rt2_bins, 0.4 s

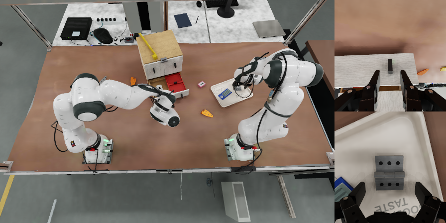R 463 -608 22, 0 0 -100, 0 -100 0, 88. L 276 36 104, 67 21 -71, -26 97 3, 36. Camera -274 -8 1192, 41 1 -91, -1 -100 -2

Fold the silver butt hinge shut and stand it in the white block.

0 128 129 120 128 128 128 0 128 128 128 128 128 128 152
